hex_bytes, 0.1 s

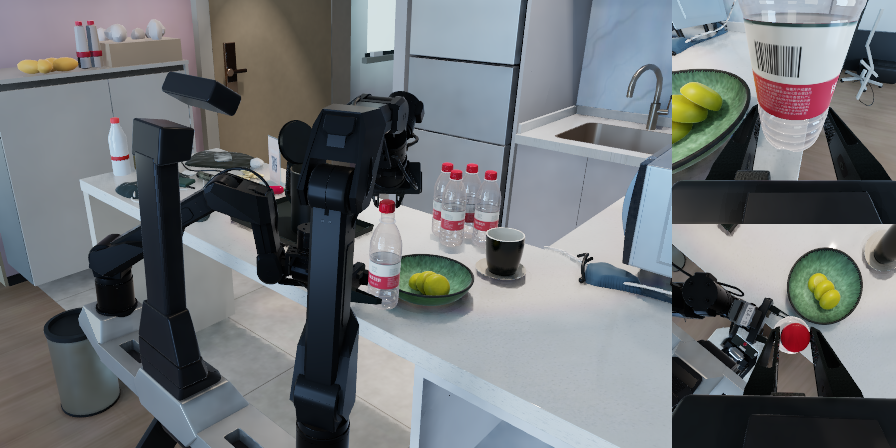R 96 383 1026, 6 79 62, 100 -1 -9, 30. L 93 575 1024, 88 4 -47, -47 -2 -88, 62. Camera 644, 0 38 92, 100 0 0

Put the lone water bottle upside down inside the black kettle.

80180C80487A80C752FFF7F58017FC7D57FC805C82
